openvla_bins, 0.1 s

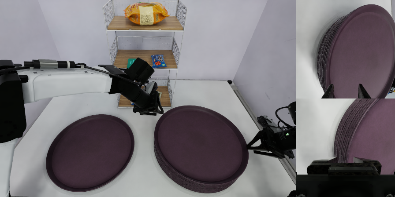R 375 179 535, -44 50 75, -86 -48 -19, 33. L 40 55 595, 60 50 62, 79 -24 -57, 32. Camera 589, 1 -75 -66

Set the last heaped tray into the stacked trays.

122 121 127 128 126 124 92 123 127 125 126 129 126 90
